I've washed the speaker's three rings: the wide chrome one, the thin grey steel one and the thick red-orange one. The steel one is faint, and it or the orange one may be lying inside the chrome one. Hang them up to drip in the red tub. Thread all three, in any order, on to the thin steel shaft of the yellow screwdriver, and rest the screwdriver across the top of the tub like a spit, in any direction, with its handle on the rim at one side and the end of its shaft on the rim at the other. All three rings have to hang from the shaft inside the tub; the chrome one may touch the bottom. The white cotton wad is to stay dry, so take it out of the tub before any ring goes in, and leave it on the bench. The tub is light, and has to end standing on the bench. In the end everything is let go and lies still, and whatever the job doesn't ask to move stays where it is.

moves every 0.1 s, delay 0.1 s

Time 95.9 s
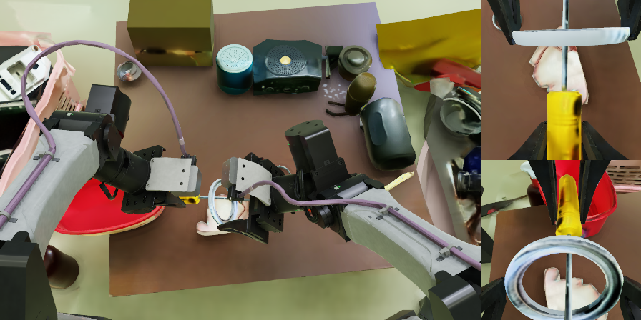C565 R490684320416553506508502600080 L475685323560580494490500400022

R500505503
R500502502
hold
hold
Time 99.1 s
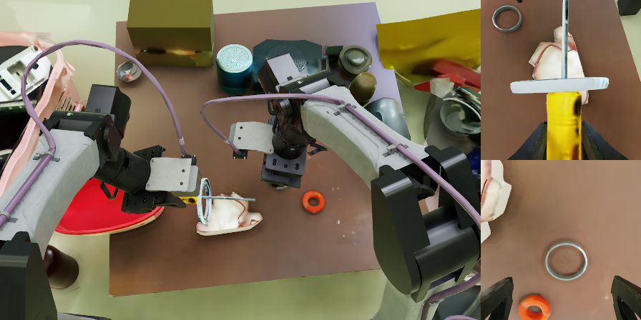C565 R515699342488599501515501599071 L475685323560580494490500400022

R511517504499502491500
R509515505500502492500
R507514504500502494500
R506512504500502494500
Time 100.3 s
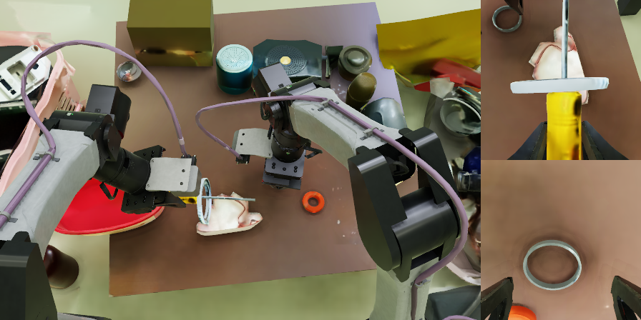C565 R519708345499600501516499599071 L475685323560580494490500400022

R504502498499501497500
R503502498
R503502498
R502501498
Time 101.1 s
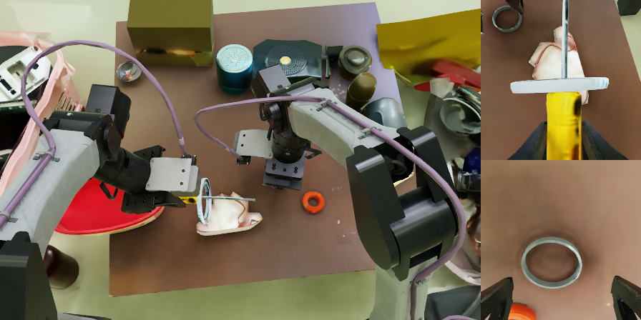C565 R520709344502600500517499599071 L475685323560580494490500400022

hold
R497502496
R495503492
R495504491
R496506494
R497505501
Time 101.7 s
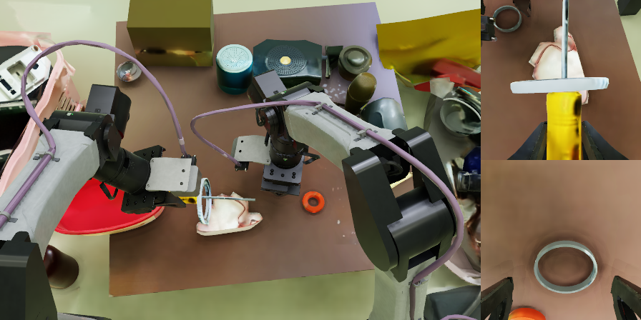C565 R519711341503600498517502599071 L475685323560580494490500400022

R498506504503501502500
R498508504
R499510502
R499510502
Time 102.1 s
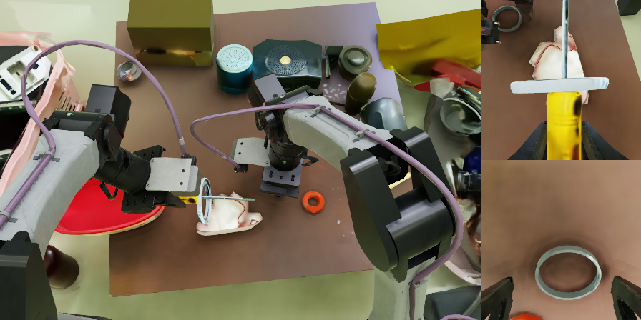C565 R519712342503600499517501599071 L475685323560580494490500400022

R499508502
R499505503
R499503503
R499503502
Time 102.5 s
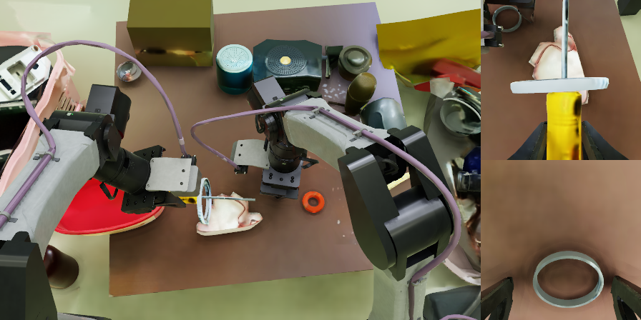C565 R519714342502600499517500599071 L475685323560580494490500400022

R499503502
R499503502
R499503501
hold
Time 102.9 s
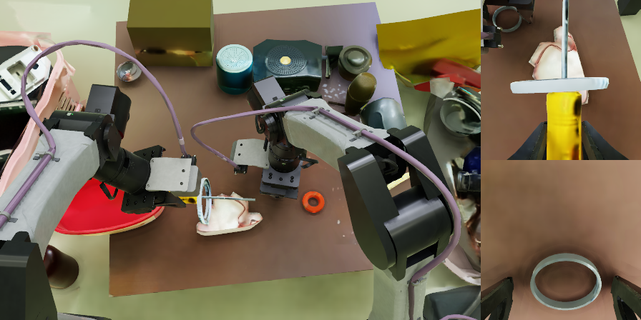C565 R519714342502600500517500599071 L475685323560580494490500400022

hold
hold
R500501500500500500460
R500501500500500500460
R500501499499500500460
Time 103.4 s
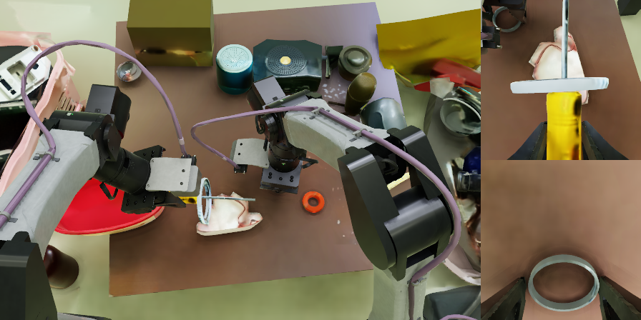C565 R518714342502600501517499598049 L475685323560580494490500400022

R501501499499500500460
R501501499499500500460
R500501499499500500460
R500487498
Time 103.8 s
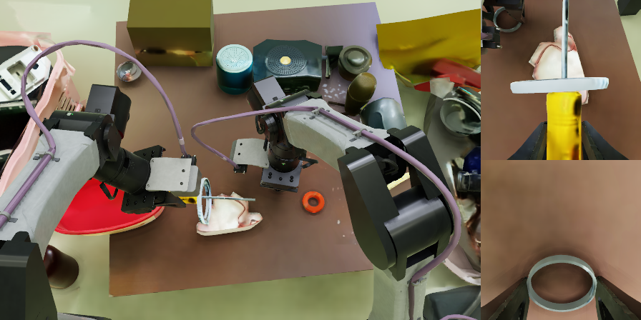C565 R518714342501600501517499598046 L475685323560580494490500400022

R500473497499499502490
R499463490501499510490
R496454486503498518490
R493450483506498525490
R491452483507497528490
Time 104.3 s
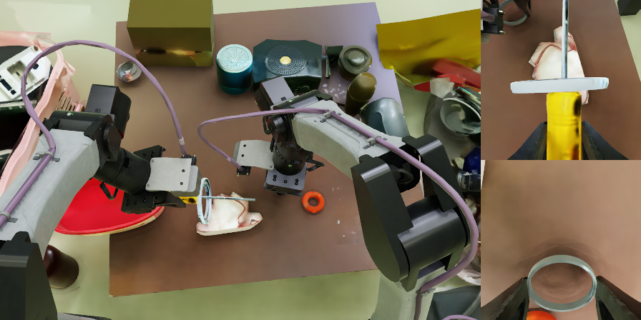C565 R519708338494600499518503598046 L475685323560580494490500400022

R487458483508495529490
R485461484508495530490
R484460485509494531490
R484458486510494532490
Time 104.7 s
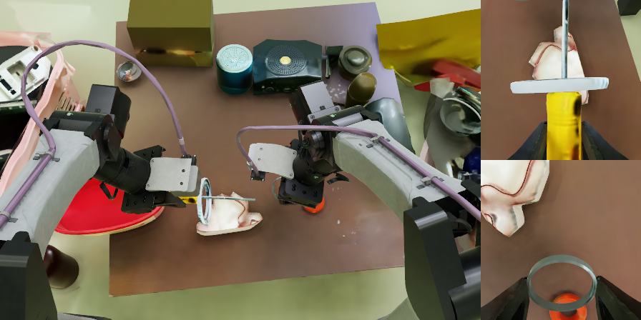C565 R518700331469595501518505598046 L475685323560580494490500400022

R484457486510494532490
R484457485510494532490
R484456484510494532490
R485456483510494533490
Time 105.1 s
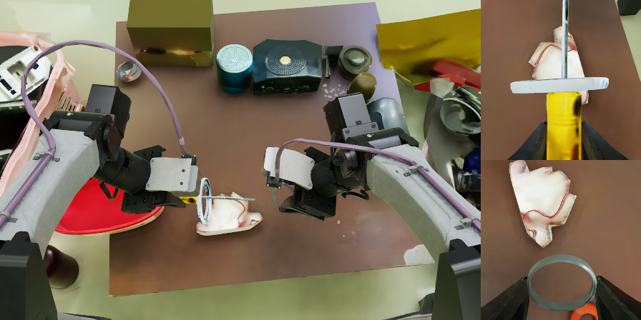C565 R516691324441581504515506599046 L475685323560580494490500400022

R485454482511494533490
R485453481511495533490
R487461487510495525490
R489469494509495517490
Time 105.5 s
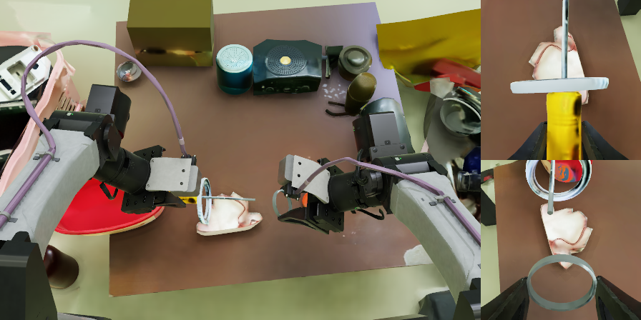C565 R514683319424564506513506599046 L475685323560580494490500400022

R492477500507496510490
R495482501506497507490
R496484501506498505490
R497485501506498504490
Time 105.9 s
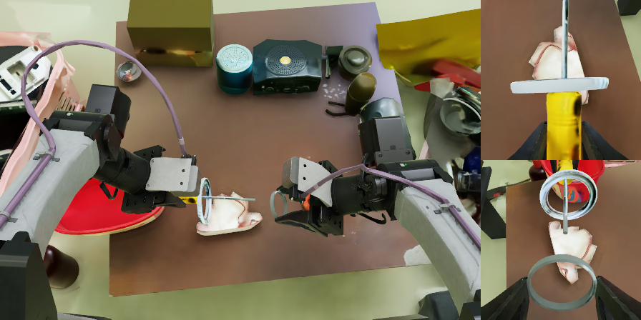C565 R513680318418557506510505599046 L475685323560580494490500400022

R498487502505499503490
R498489502504499502490
R499493502
R500496502
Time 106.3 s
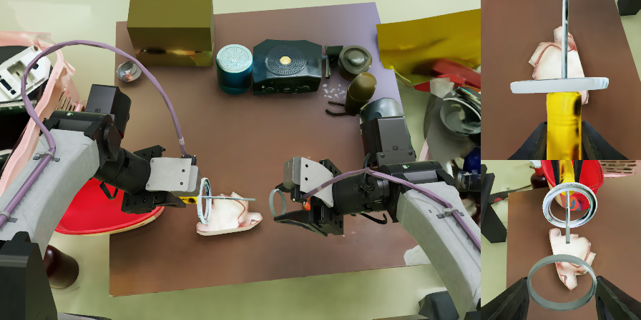C565 R512677318416554507509502600046 L475685323560580494490500400022

R500497502
hold
hold
hold
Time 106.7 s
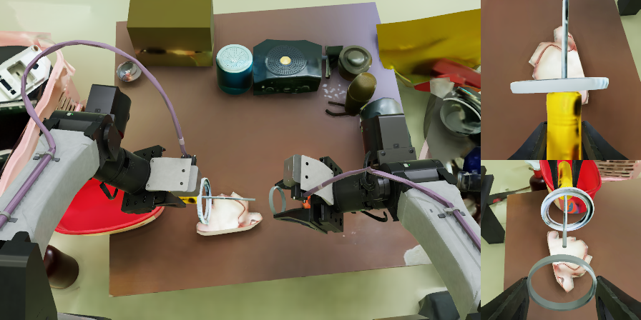C565 R512676318416554507509500600046 L475685323560580494490500400022

hold
hold
R489504502
R477507505
R466510507
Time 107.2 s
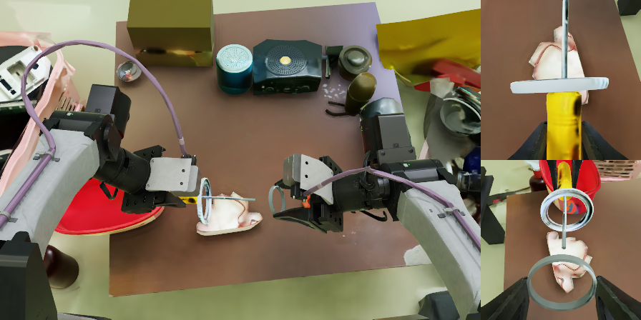C565 R510676318416554507508500600046 L475685323560580494490500400022

R465514508
R470516511499505498490
R479515513499506498490
R483517513499506497490
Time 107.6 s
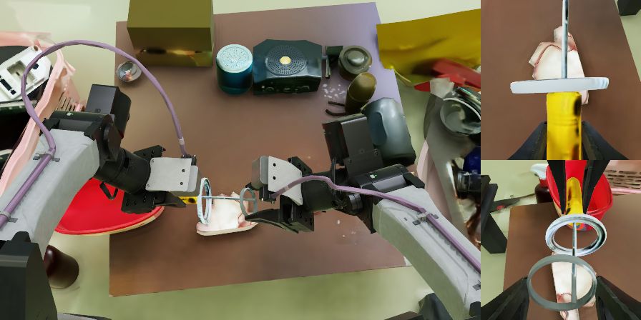C565 R499677318415552504504500600046 L475685323560580494490500400022

R486518511499506497490
R488519509499505497490
R490518507499504498490
R492517507500504498490
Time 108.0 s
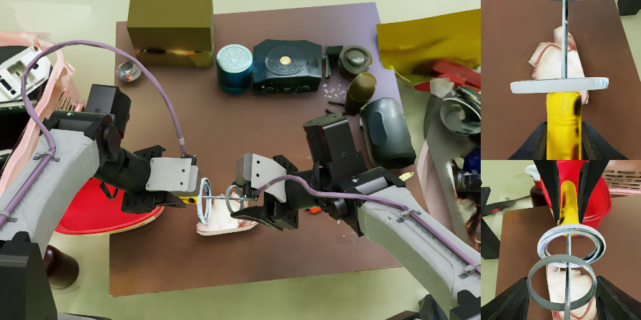C565 R494679320415553505507501600046 L475685323560580494490500400022

R492516506500504498490
R493516505500503497490
R493516505500503497490
R494515505500503497490
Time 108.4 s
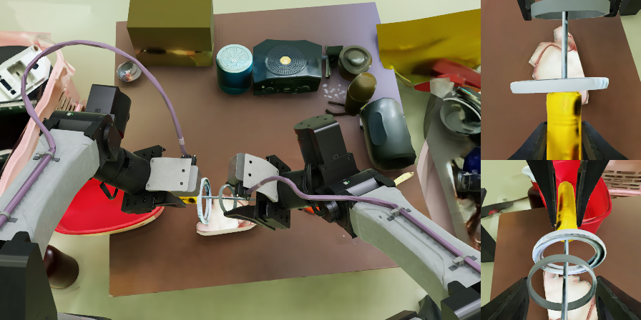C565 R491681320415553506507501600046 L475685323560580494490500400022

R497513504500503498490
R499512504500503498490
R500512503500503498490
R501512502499503497490
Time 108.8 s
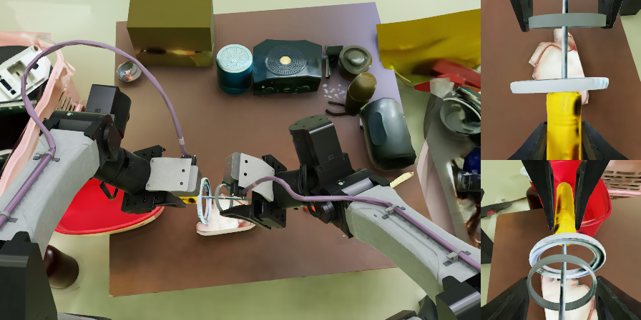C565 R490681321415552506507500600046 L475685323560580494490500400022

R501513502499503497490
R501511501499502497490
R500507501
R500502501
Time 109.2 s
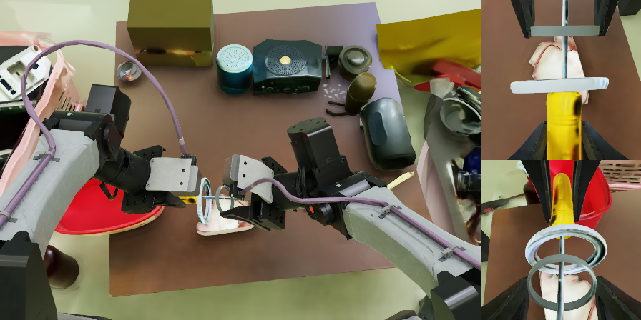C565 R491684321417555507509501600046 L475685323560580494490500400022

hold
hold
hold
hold
R500500500500500501524
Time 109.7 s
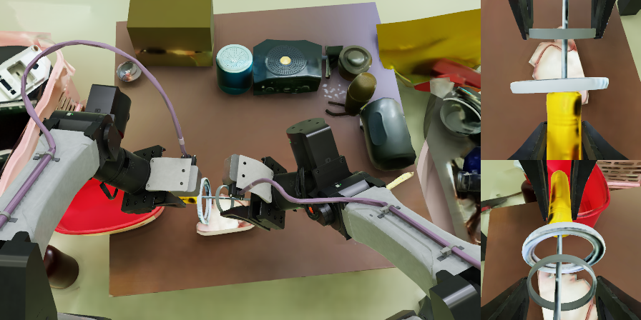C565 R491684322417555508510501600046 L475685323560580494490500400022

R500500499500500501524
R500500499500500501522
hold
hold
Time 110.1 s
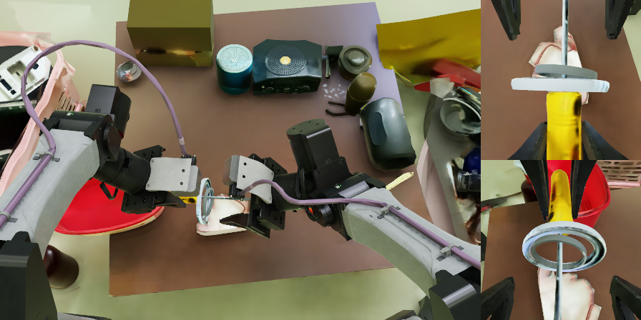C565 R491684321417555508510500599069 L475685323560580494490500400022

hold
R512496498500500498500
R525494496499500496500
R536491493498500489500
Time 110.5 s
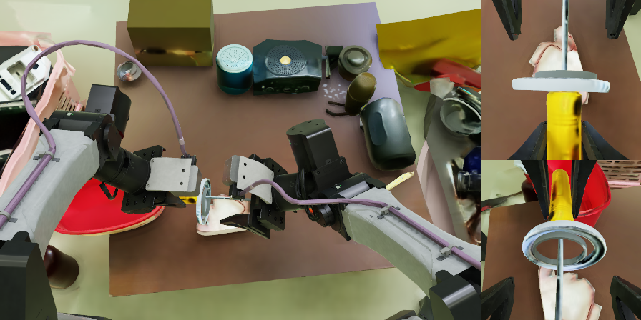C565 R492685321417556508511501599069 L475685323560580494490500400022

R540488492498499483500
R537492494497498477500
R539502494496499473500
R540518497494500470500
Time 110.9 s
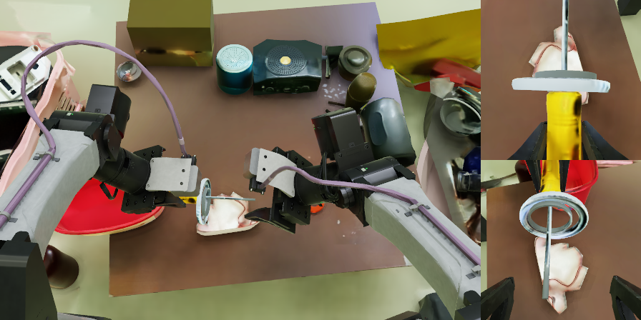C565 R502681323426566510513500599069 L475685323560580494490500400022

R541527500493500469500
R541532505492501469500
R540531508493501469500
R540528510495501469496
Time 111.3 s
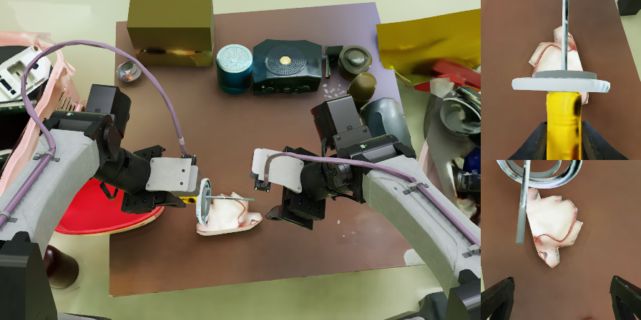C565 R512688324446584506514501599069 L475685323560580494490500400022

R540526512496500469500
R541525512496500469500
R539524511496500471500
R532517507496500477500
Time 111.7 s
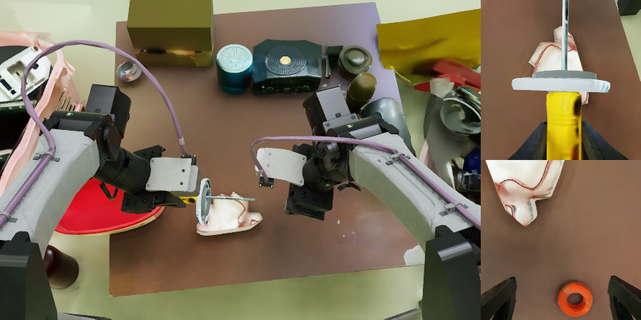C565 R522698329471596504516501599066 L475685323560580494490500400022

R528515504497500481500
R524512502497500484500
R521512501497500486500
R518511502498499488500
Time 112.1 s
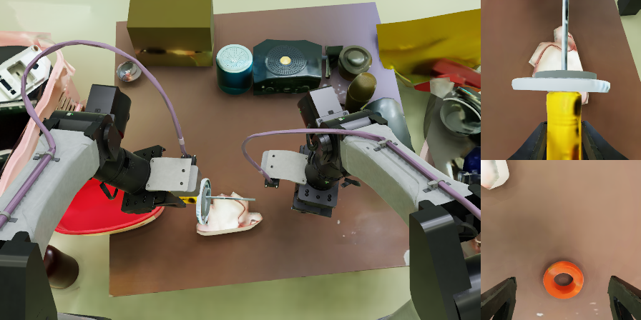C565 R528703331487599502518500598066 L475685323560580494490500400022

R516508502498499490500
R514506503499499492500
R513506502499499492500
R512507502498499493500
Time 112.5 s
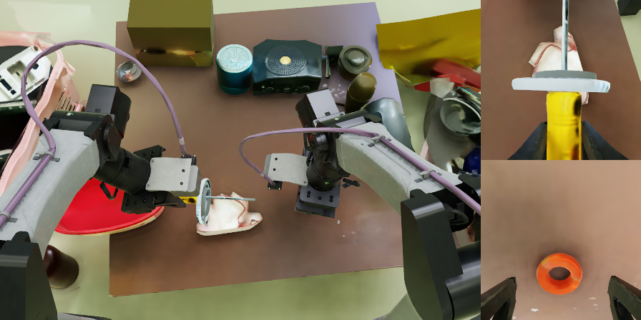C565 R532706331495600502518499598066 L475685323560580494490500400022

R512507501498499493500
R511506501498499494500
R508502501498499495500
R507501500498499496500
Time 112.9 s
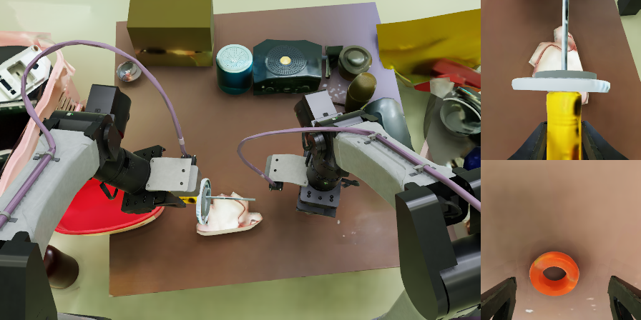C565 R533708332498600501518499598066 L475685323560580494490500400022

R506500499498499496500
R506499499499499496500
R506499499499499497500
R505499499498499497500
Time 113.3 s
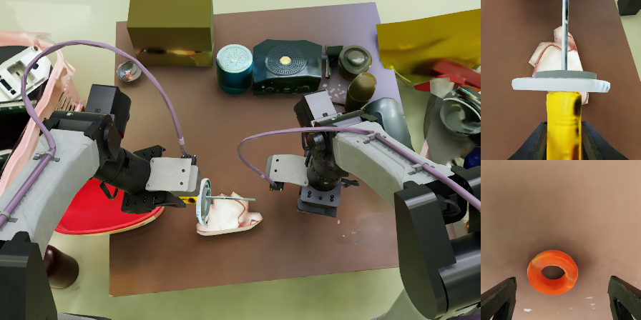C565 R534709332500600501518499598066 L475685323560580494490500400022

R504499499
R503500498
R502500497
R501500497
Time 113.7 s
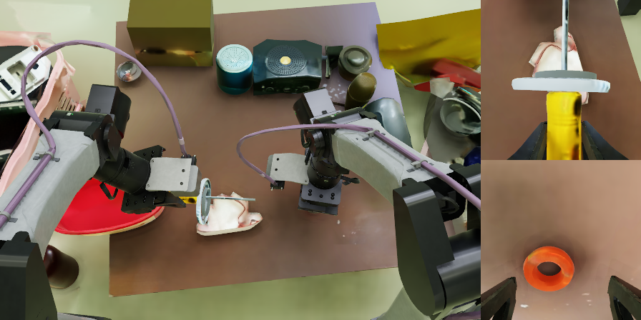C565 R534708332502600501517499599066 L475685323560580494490500400022

R500500498
hold
hold
hold
